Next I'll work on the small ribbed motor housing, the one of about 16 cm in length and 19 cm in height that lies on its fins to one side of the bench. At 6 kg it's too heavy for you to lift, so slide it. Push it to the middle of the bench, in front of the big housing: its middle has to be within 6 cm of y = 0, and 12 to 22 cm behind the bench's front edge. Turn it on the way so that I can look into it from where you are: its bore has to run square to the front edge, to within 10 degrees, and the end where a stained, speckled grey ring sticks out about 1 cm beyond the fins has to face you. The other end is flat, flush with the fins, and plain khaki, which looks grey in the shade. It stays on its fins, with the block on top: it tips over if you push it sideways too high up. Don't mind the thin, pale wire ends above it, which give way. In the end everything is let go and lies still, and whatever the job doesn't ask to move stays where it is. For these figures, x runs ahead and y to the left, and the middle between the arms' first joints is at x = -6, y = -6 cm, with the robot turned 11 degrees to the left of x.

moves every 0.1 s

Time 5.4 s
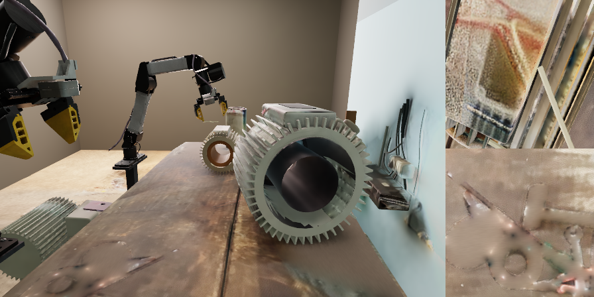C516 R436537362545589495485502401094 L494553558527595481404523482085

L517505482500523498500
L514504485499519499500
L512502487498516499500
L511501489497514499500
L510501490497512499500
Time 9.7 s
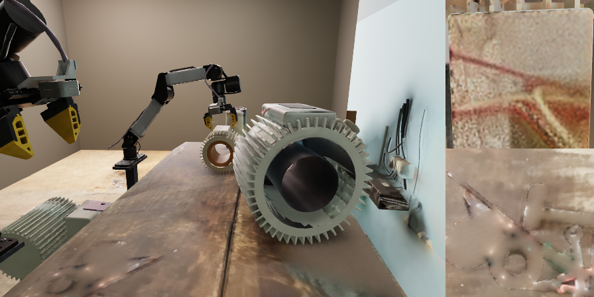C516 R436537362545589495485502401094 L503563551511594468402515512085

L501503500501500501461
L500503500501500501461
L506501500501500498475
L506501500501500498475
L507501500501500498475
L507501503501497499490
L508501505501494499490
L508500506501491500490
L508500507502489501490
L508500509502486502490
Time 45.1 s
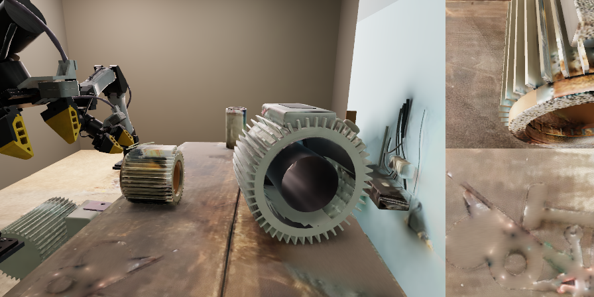C516 R436537362545589495485502401094 L424568485585552491489501401081

L476497495502509509500
L477496495501509509500
L481495496500507508500
L488495497499504506500
L493497498499502504500
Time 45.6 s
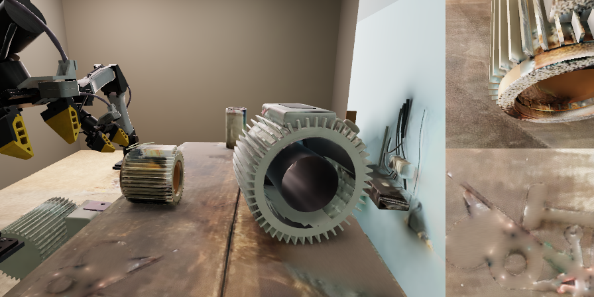C516 R436537362545589495485502401094 L418567483580558485482501402081

L497500499
hold
hold
hold
hold
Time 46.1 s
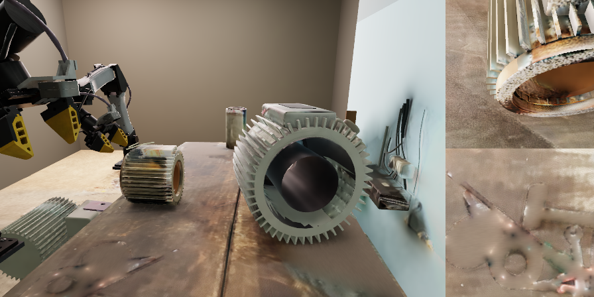C516 R436537362545589495485502401094 L417567483579559485481501402081

hold
hold
hold
hold
hold
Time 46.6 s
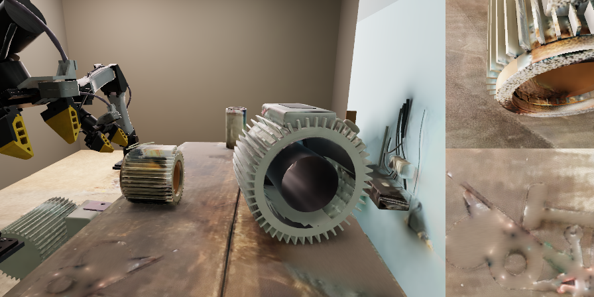C516 R436537362545589495485502401094 L417567483579559485481501402081

hold
hold
hold
hold
hold
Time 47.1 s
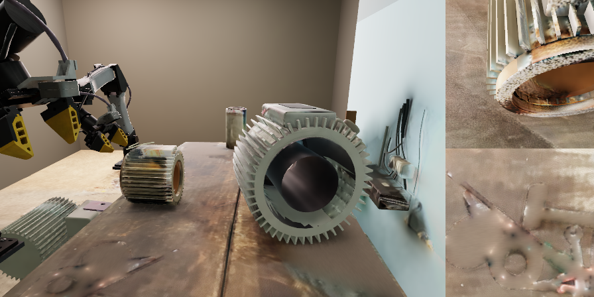C516 R436537362545589495485502401094 L417567483579559485481501402081

done
